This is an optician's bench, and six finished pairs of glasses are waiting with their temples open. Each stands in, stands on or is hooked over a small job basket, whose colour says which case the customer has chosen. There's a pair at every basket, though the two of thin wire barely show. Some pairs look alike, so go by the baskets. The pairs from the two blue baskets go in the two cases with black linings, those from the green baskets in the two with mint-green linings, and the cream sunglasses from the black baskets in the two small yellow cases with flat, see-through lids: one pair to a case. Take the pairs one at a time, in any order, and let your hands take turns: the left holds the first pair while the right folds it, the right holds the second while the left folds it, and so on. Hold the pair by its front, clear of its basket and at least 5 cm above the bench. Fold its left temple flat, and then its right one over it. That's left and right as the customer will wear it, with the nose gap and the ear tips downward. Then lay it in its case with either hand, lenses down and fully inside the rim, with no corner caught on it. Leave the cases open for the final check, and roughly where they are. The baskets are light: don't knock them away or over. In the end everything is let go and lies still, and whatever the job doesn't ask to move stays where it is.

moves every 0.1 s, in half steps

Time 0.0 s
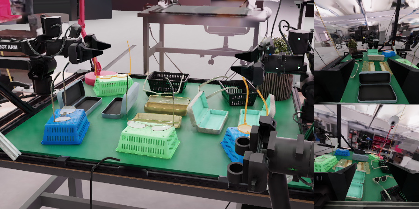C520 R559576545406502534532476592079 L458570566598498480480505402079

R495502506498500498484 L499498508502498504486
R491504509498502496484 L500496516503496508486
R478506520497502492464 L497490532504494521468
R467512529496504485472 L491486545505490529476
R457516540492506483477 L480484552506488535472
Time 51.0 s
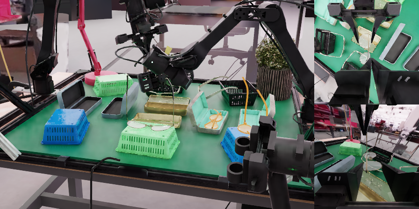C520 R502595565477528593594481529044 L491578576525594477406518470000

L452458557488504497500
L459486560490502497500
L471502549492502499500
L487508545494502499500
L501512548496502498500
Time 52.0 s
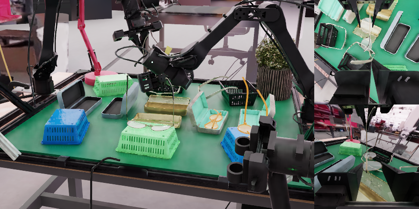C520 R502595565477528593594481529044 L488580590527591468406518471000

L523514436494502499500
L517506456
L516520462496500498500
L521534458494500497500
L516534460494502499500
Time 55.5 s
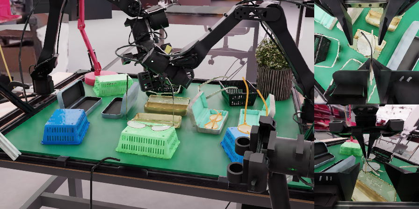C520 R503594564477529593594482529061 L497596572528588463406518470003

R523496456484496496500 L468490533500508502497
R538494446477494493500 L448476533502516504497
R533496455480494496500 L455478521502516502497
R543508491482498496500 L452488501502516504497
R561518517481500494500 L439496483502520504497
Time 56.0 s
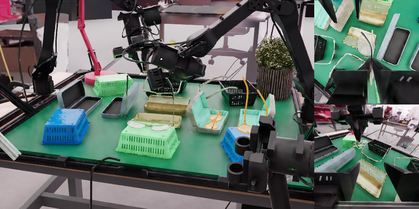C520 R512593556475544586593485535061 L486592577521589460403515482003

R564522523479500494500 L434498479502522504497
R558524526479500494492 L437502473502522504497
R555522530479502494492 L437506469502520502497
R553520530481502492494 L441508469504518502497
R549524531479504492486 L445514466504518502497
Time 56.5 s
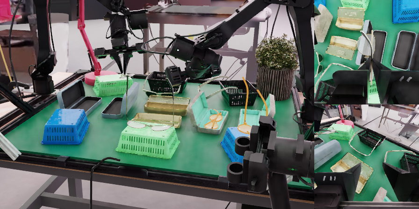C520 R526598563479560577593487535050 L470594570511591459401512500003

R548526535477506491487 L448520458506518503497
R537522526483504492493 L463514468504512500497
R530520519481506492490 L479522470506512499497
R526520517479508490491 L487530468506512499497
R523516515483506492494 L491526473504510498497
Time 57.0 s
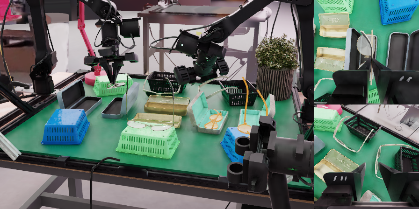C520 R534602569488574567594486532032 L462600561506592462402511513003

R517516508481508490500 L498522486504506496497
R513516505477512487500 L499524490508508497497
R510512505483510490500 L499516494506506499497
R510514503483510490500 L500510498506504497497
R508514501477514487500 L500512498509502495497
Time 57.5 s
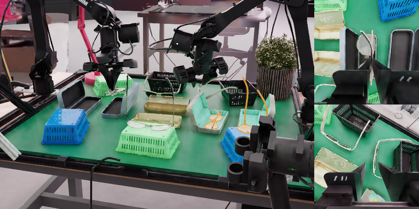C520 R536605571499584555595484526032 L462604559506594467402512518003

R512516503474518483500 L500516496511502491497
R508514503476518483500 L500516498511500491497
R504510500483512490500 L502508500507500493497
R504510498487510491500 L502506500504498496497
R504512498487510489500 L500508500
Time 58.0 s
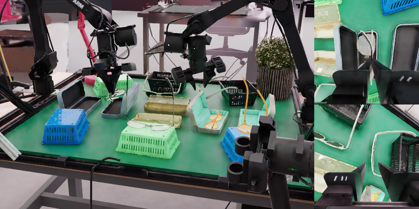C520 R538607571515591540596477517032 L462608559511596474403516519003

R504510500485512488500 L502508500502498496497
R506508501487510491500 L502506500
R504508500489510493500 L502506500
R504510498489508493500 L500508500
R504508498492506495500
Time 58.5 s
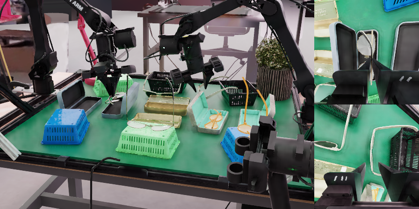C520 R538609571523593530595472512032 L462610559512596475403517519003

R502504498
hold
hold
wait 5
L506506499500500498497
L508512499500500496497
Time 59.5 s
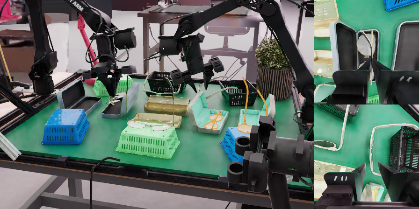C520 R539609571525593528595471511032 L463610559513596475404518519003

L506520499
L502522500
L500520500
L500512502
L500510502
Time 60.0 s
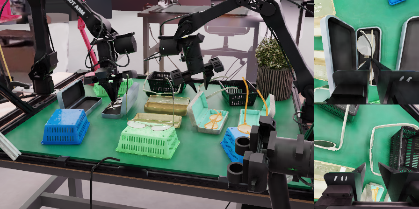C520 R539609571525593528595471511032 L463614559514596475404519519003

L498512500
L500512500
L498512502
L498508502
L500508500
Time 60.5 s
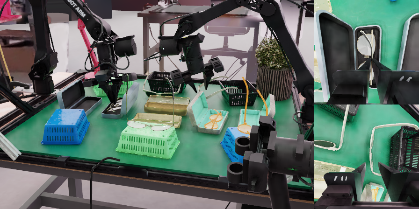C520 R539609571525593528595471511032 L463617559514596475404519519003

L500508500
L500506500500500498514
L498504500500500500512
L498504502500500500509
L496504502
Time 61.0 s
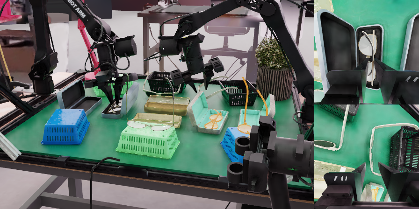C520 R539609571525593528595471511032 L464617559516595474404521519013

L496504502
L496502502
L496502502
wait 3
R504506502 L498490500
R506512505500500498500 L498480500
R507518507 L488456503
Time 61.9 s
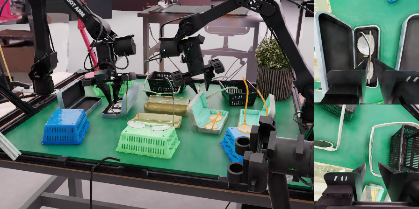C520 R540611572526593528595470510032 L462615559514596475404519519013

R505516509502502498500 L481436506
R504512504 L485454504
R502508504 L475464509
R502508504 L465464510
R504510504 L459466512
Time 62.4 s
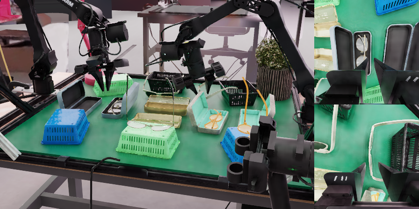C520 R541614573527592528595469509032 L455604561514596475404519519013

R502506504 L473476507
R504506504 L479480506
R502506504 L481482506
R502506502 L481486506
R500504502 L485488504
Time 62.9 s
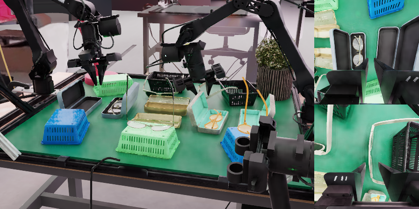C520 R541616573527592528595469509032 L450600563514596475404519519013

R502504500 L488490503
R500502502 L490492503
R500500502 L496494502
R500504502 L496494502
R502506502 L494492501
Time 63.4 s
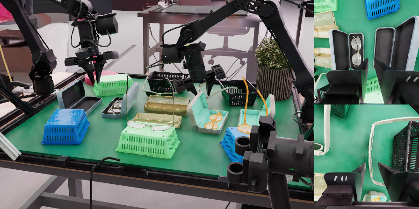C520 R542617573527592528595469509032 L448599564514596475404519519013

R502506504 L494492501
R502506502 L494492501
R500504502 L498494500
R500502500500500498495
R498498500500500500495
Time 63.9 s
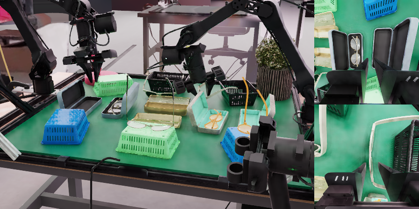C520 R542618574527592528595469509029 L446598564514596475404519519013

R498498500500500500492
R500498502500500500492
R498498500500500500492
R500500500500500500492
R500500500500500500492
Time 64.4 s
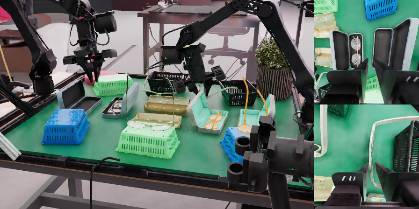C520 R542618574527592528595469509015 L447598564515596475404520519013

R502500500500500500493
R500500500500500500494
R500502500500500500495
R500500500500500500495
R500500500500500500495
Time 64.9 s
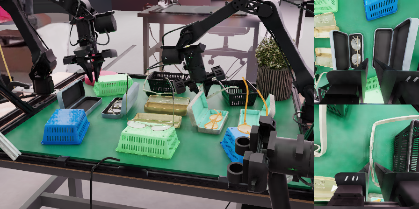C520 R542618574527592528595469509011 L447598564515596475404520519013

R500500502500500500506
hold
hold
hold
R500492500500500500490 L510496505498496502514
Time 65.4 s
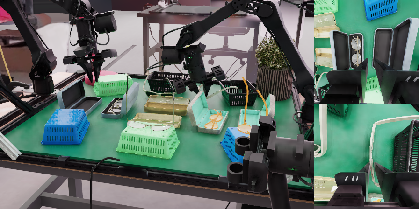C520 R542618574527592528595469509011 L447598564515596475404520519013

R502486500 L521494508494492503514
R498470500 L543486515486484502530
R498458498502498498490 L558480520480478502522
R498468500 L541486514486484502513
R496466496504492496490 L541486514486484502510
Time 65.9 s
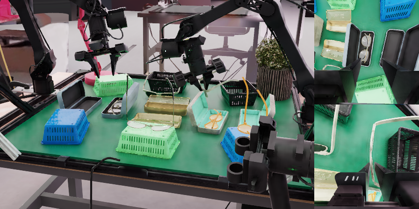C520 R541611574528591529594468510011 L457594568517592466402519503049

R495458493509486495490 L554482518479480504509
R493462493509488495490 L548482519482482502505
R487470487509488495490 L548484517484482502500
R480470480511486493490 L556482520479478504500
R482478480509488495490 L549484515483482504500
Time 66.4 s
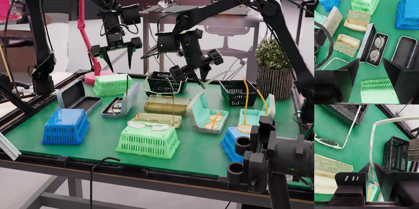C520 R538602571528587540591462519011 L471590572522586455403516482056

R482480482509488495490 L549486513481482504500
R478482478511484493490 L559484516477478504500
R480486482509488495490 L545486513484482502500
R484490480509488493490 L545488511484482502500
R480486480511484493490 L555488510477476504500
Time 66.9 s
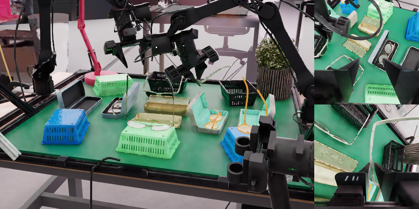C520 R534599567528583548587457524011 L481587575527581447406511468056

R478488478513480491490 L563486511471470505500
R482490484513480491490 L559490508471472505500
R487492489513482489490 L550492505471472505500
R489492491513482491490 L544494503473472505500
R489494491513480491490 L534498498471472505500
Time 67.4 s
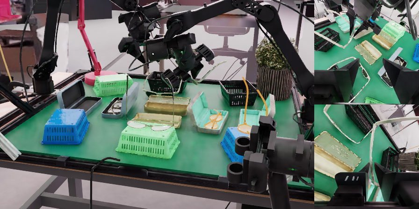C520 R530597562525574562577446534011 L496584577541567438419495442056

R493496493513480489490 L527502495471472505500
R491494493513480491490 L519504494471472507500
R491494493513480491490 L517500496471472505500
R493496493513480491490 L513502495471472505500
R490496495513482491490 L511504493471472505500
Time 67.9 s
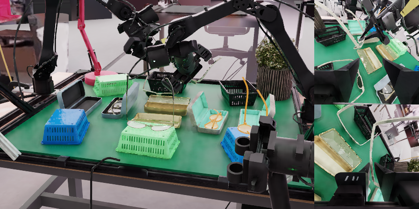C520 R528596561518565574566436540011 L501584576554553435436476427056

R490494495513480491490 L511506493471472507500
R492494495513482491490 L511504493473474505500
R496498496509488493490 L507504495483484504500
R494498495507490495490 L505502494486486502500
R494498495509488495490 L506504497484482502500
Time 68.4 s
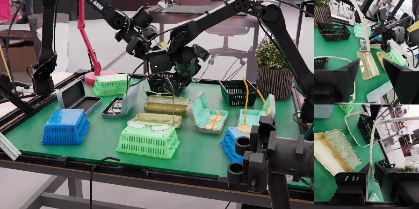C520 R527595560512557581557429542011 L503585574565544437451460422056

R496498496509488495490 L506504497481482504500
R496496496507488495490 L506504497481484504500
R496498498505490494490 L507504495484484502500
R496498498504494498490 L502504496490488503500
hold
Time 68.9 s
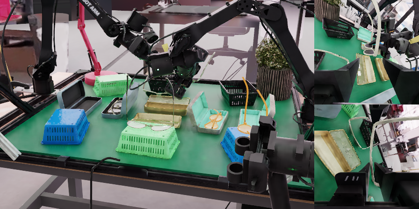C520 R526595559507553584551425543011 L505586573571538441463449422056

hold
hold
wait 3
L504506496497496494500
L509512489493492487500
L516518482490488481500
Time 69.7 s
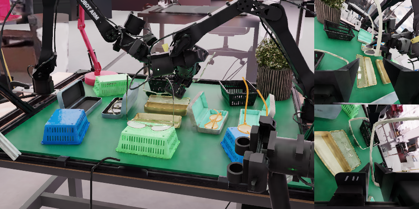C520 R526595559507553584551425543011 L506588572576532443463450422056

L520520480488486477500
L514512485492490483500
L511506489493492487500
L513506489493492487500
L517504490492490485500
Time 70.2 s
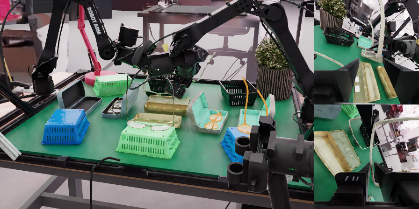C520 R526595559507553584551425543011 L510590569584517449463450422056

L517500492491492487500
L509500495497496492500
L508500497497496494500
L510502497497494494500
L511498495497494494500
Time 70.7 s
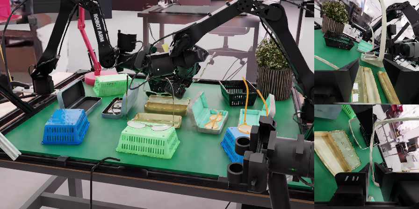C520 R526595559507553584551425543011 L512590568588508453463450422056

L506498497
L506498497496498496500
L508500497497498494500
L511498495497496492500
L508498499498496496460
